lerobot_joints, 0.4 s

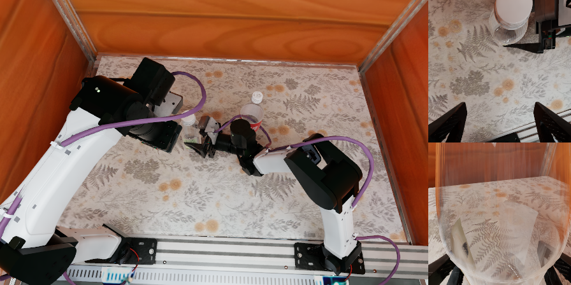R joints 45 126 60 53 -30 -8, 351 121 81, 29 94 -18, 96 -30 2, 68. L joints -28 83 92 -83 -1 -5, 260 176 243, 25 -10 -96, -37 -93 1, 62. Camera -4 50 779, 43 0 -90, 3 -100 2
{"right_j1.pos": 44.6, "right_j2.pos": 126.1, "right_j3.pos": 60.4, "right_j4.pos": 53.4, "right_j5.pos": -30.3, "right_j6.pos": -7.9, "right_grip.pos": 74, "left_j1.pos": -27.6, "left_j2.pos": 83.0, "left_j3.pos": 92.0, "left_j4.pos": -82.8, "left_j5.pos": -1.5, "left_j6.pos": -5.4, "left_grip.pos": 68}

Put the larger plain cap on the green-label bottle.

{"right_j1.pos": 45.2, "right_j2.pos": 127.4, "right_j3.pos": 61.3, "right_j4.pos": 54.7, "right_j5.pos": -32.5, "right_j6.pos": -6.5, "right_grip.pos": 63, "left_j1.pos": -27.3, "left_j2.pos": 81.3, "left_j3.pos": 91.0, "left_j4.pos": -83.2, "left_j5.pos": -0.8, "left_j6.pos": -5.3, "left_grip.pos": 69}
